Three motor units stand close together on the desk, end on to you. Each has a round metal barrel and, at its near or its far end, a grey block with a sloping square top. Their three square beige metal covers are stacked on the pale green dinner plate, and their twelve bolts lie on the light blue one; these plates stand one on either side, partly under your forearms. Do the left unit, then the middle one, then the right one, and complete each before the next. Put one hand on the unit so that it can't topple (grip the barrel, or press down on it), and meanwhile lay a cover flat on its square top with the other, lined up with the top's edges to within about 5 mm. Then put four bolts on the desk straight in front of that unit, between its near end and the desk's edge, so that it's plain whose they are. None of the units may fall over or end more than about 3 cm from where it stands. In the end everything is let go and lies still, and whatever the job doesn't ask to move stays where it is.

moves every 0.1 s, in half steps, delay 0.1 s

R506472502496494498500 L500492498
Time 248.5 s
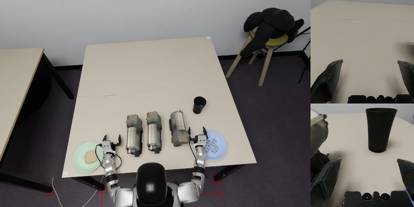C560 R566779368499504600600499501082e557771279 L432786358500514599600493501082e448777269

R510442503492486495500 L498482496498500500500
R510442503492486499500 L498482496
R496440498486482499500 L492480493494500500500
R489436493480478498500 L489478491494500502500
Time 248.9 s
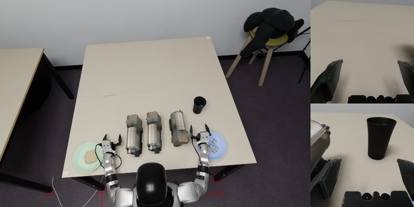C560 R567771369491509599599496509082e562768280 L433783357501515599600493500082e447776269

R485432491482478497500 L487476489494500502500
R473438488480476496460 L485480489494502500500
R465436483476474496460 L479482486492502499500
R473450486482480497460 L481488488494502500500
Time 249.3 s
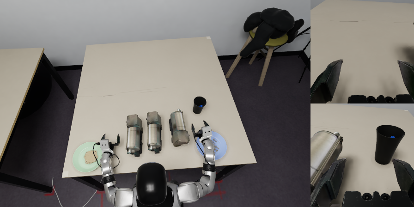C560 R564760368479520596597493523059e569762282 L431779356502518598600494499082e445775268

R467458481480480496460 L481492486494504500500
R460456479478478494471 L475496482494504502500
R450446474475474490487 L470496478492504501500
R442456471473472490500 L470498478492504501500
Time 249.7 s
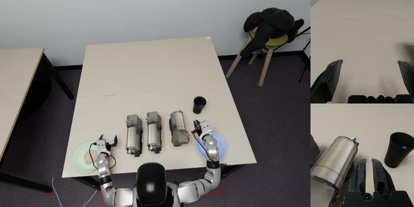C560 R557750365467531589592491537006e573754286 L428778354505522597600494496082e442773267

R440466467473472490500 L470500478492502501500
R438472467473472490500 L468502477492500501500
R436476467475474490500 L468504477490500501500
R434480467475476488500 L468502477490500501500
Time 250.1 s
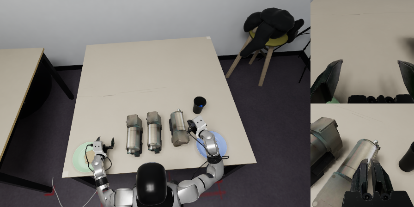C560 R545742360455546577583490555004e575743293 L424778350507527596600495494082e439771264

R434486467477476488500 L468504475490498499500
R434490467477476488500 L468504473492496499500
R436494467479478490500 L468502473492496501500
R434496469481480492500e478460526 L466502473490496501500
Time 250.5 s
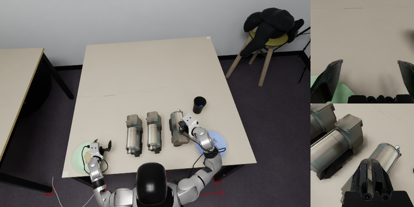C560 R531737355447557563572490569004e571734300 L420780346508532594600495493082e436769262

R432500469482480495500e476468526 L468500473490496501500
R430502468484480495500 L468502473490494501500
R428504468486480497500 L468502471490494501500
R428504468488480499500 L468498471490494503500
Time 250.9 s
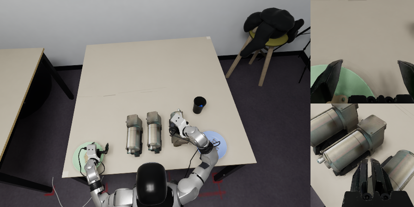C560 R518736349443565551561491579004e566728306 L416781342506538592600495495082e434767260

R428506470490482501500 L470496472490492503500
R428506472492482501500 L470496472490492501500
R428506472492484503500 L470496472490492501500
R428508474494486506500e477490512 L468498471490492501500
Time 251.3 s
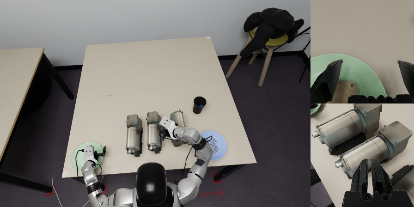C560 R505739344439568540550494586004e560727310 L413782337504544590600496498082e433766257

R428510474495486508500e483492509 L470498472490492501500
R426512476497488510500 L470498472490490503500
R422516474497488512500 L470496472490490503500
R426516476499490514500 L470496470490490503500
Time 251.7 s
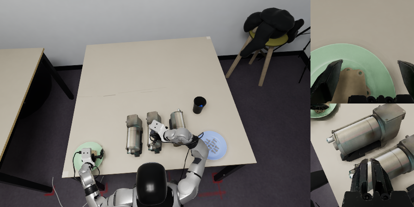C560 R490743338433567532541498591004e554728313 L409783332501551586600497501082e431763255

R429520480501496514500 L468496469488490501500
R431520485505502516500e469534508 L468498469488490501500
R456508493503504512500 L475496480492492501500
R462508495503506512500 L477500480494492502500
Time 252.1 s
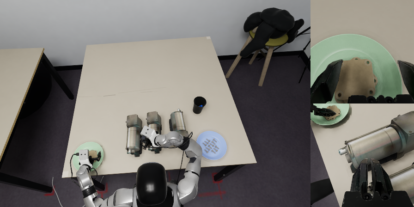C560 R479748334428562531539500592004e549734315 L406783328497557582600497505082e430761253

R462510497503506512500 L477500480494492502500
R458512495505504512500 L476498478492492503500
R475502506507506509500 L479496484494494504500
R481502509505506508500e480528498 L481498488496494502500
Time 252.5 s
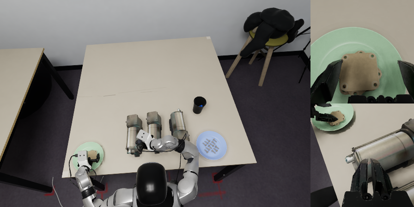C560 R473752332426559532540501592004e546738315 L404784326495560580600498508082e430761252

R483504509503506508500e480530496 L483498491496494502500
R483502509504504506500 L481500488496494502500
R489498513506506504500 L481500488496496502500
R487500509504504506500 L481500488496496502500
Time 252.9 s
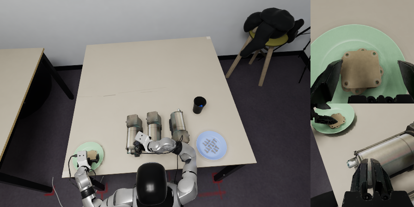C560 R470754331424556533541501591004e543743314 L403785325495562579600497508082e429760252

R487502509504504506500 L483500491496496504500
R487500507504504506500 L483500491496494504500
R488500505504504504500 L483502491496494504500
R491496507 L485500491496496504500
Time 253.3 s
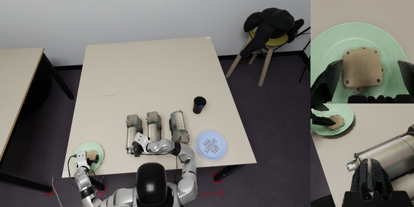C560 R468756331424555534542500591004e542745313 L403785324495562578600497508082e429760252

R495492510 L485500491
R499492510 L485498491
R499490508 L487498493
R499490510 L486496495
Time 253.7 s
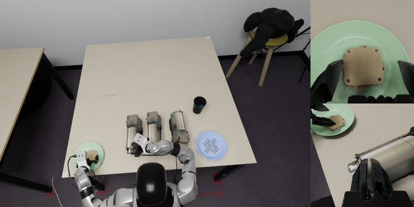C560 R467757331424555535542500591004e541745313 L403785324495563577600498509082e429759252

R499490508 L486496495
R499492508 L489498493
R500492506 L490498495
R498496502 L494498498
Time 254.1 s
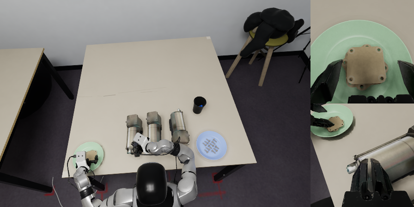C560 R467756332424554536543500590004e541745313 L401785323493564577600499510082e429759252

R498498500
hold
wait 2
R499516508
R497534514
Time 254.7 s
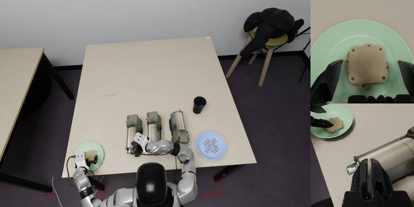C560 R467756333424553537543500590004e541746313 L401785323493564577599499510082e429759252

R499542510
R502536504
R504524498 L500514504502502498500
R504516498 L497524508502506498500
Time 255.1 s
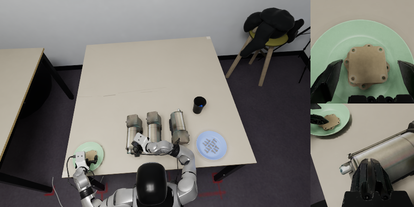C560 R467762334424554537544500590004e542748312 L400785323492563577599499510082e429759252

R502512496 L499532510500508498500
R502510496 L502532506498506498500
R502508496 L502526506
R504510496 L502522504
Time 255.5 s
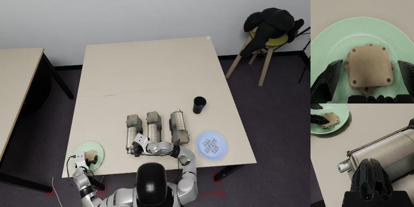C560 R468763334424553537544500590004e543749311 L400789325495563578600499507082e429760254

R504512494 L504524504
R504512494 L504524502
R504514494 L506522502
R504514494 L506516502
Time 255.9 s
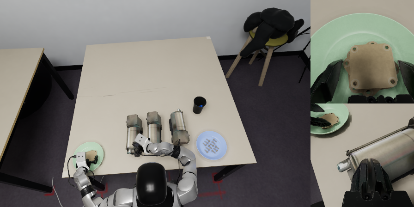C560 R468764334423552538544500590004e544750311 L399793325495563577600499508082e429761255

R504514494 L506510502
R504514494 L506506502
R504514494 L508506503
R504514494 L508506503
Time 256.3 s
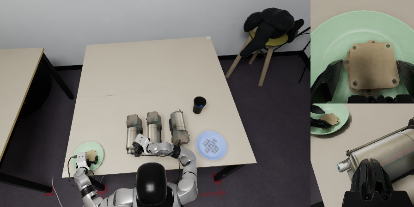C560 R468764334423552538544500590004e544750311 L399793325495563577600499507082e429761255

R504514494 L506504502
R504514494 L504502500
R502512494
R502512494
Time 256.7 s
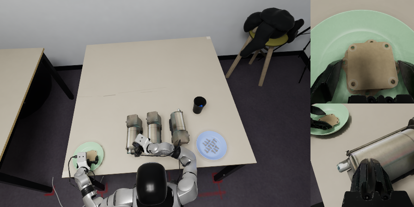C560 R468764334423551538544500590004e544750311 L400794325496563577600498507082e430761255

R502512494
R502512494 L502502500500502500460
R502510494 L502502500500502500460
R502510496 L500502500500502500460
R502512494 L500502500500500500460
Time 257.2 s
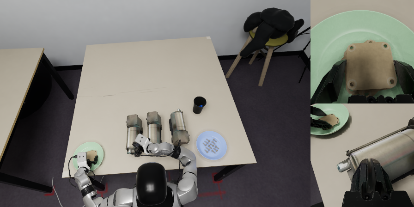C560 R468764334423551538544500590004e544750311 L400794325496563578600498506070e430761255

R502512496 L498502500500500500460
R502512494 L500492500
R502510496 L500486498
R502510496 L500464500
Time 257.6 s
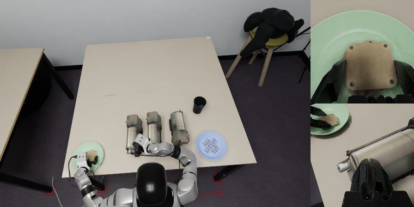C560 R468764334423551538544500590004e544750311 L400794325496563577600499506070e429761255

R502512494 L498442502
R502512496 L498448504
R502512494 L500470504
R502510496 L500486504
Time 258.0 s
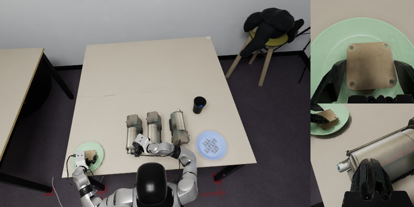C560 R468764334423551538544500590004e544750311 L400788324496564576600498506070e428759254

R502512494 L498486504
R502512494 L498486504
R502510494 L498486504
R502512494 L500490504
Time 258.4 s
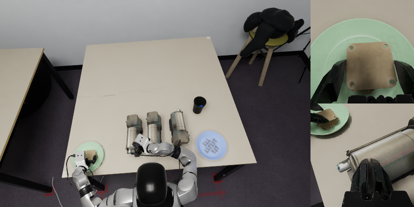C560 R468764334423551538544500590004e544750311 L400787325496564577600498506070e428759254

R502512496 L500494502
R502512496 L500496502
R502512496
R502510496
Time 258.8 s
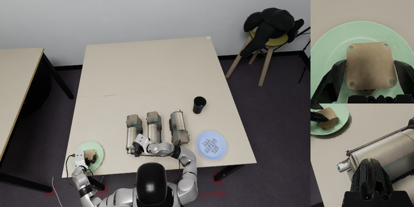C560 R468764334423551538544500590004e544750311 L400787325496563578600498506070e428758255

R502512494
R502512494 L511486517498496496490
R502510494 L524472532497492492490
R502512494 L539466543495492486490
R502510496 L549476542493492481490
R502510496 L553480540495492482490
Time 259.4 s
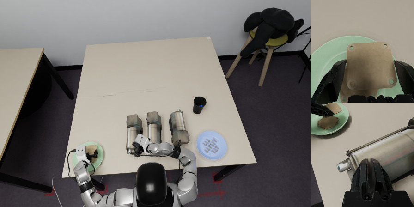C560 R468764334423551538544500590004e544750311 L405779333497563578599492511070e427758261

R502512494 L557482537495494484490
R502512496 L562484533495498486490
R502510496 L564484533497500488490
R502512494 L568484531499502488490
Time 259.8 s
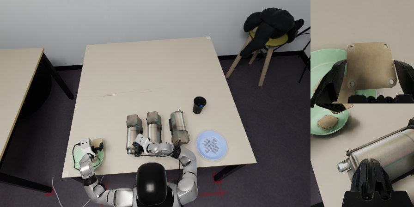C560 R468764334423551538544500590004e544750311 L413774339499563578598484514070e429760269

R502512494 L570482530501502488490
R502510494 L568478527503504490490
R502512494 L568476527503504492490e517502537
R502512496 L572474526504506494490
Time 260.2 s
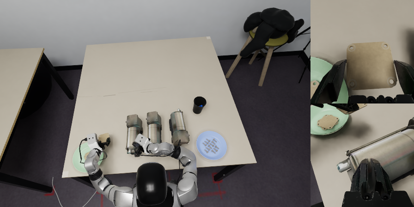C560 R468764334423551538544500590004e544750311 L425769345501561580597479514070e434762279

R502510496 L582472527507512491490
R502512494 L584472527507512492490
R502512494 L582474525504512494490
R502512496 L586474525504514496490
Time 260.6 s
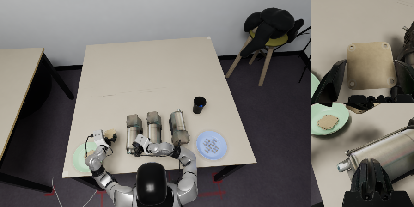C560 R468764334423551538544500590004e544750311 L435764349505557582596475511070e436762284

R502512496 L586474523504514498490
R502512494 L587474521504512498490e505492514
R502510494 L587474521504512498490e499488510
R502510494 L563484515504510498490
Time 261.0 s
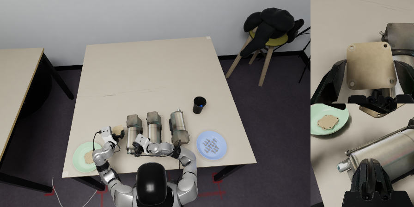C560 R468764334423551538544500590004e544750311 L448758353509554584597475506070e440762288

R502512494 L563486515504510498490
R502512496 L555486514504508498490
R502510496 L559484515504510498490e507490517
R502512494 L543490509502508500490e499490508
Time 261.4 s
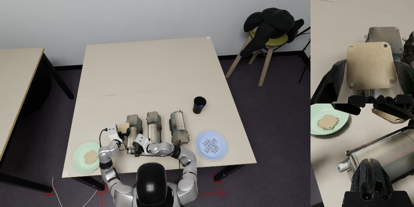C560 R468764334423551538544500590004e544750311 L456756356512551585596474502070e440761290

R502512494 L539492509502508500490
R502510496 L539492511502508498490
R502512494 L535494513502506498490
R502512494 L529496512
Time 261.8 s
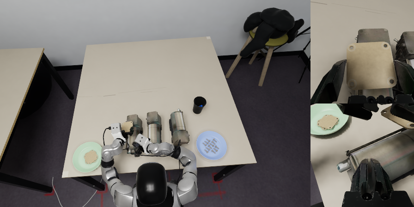C560 R468764334423551538544500590004e544750311 L460755357515550585596474499070e440760291

R502512494 L527498512
R502512494 L527496510
R502510494 L527498510502504500490
R502512494 L523498510
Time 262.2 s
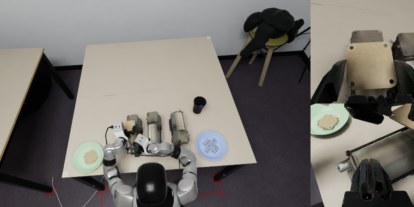C560 R468764334423551538544500590004e544750311 L463754358515550585596473499070e442760293

R502512496 L519496508
R502510496 L516496505
R502510494 L514498503
R502512494 L514498503
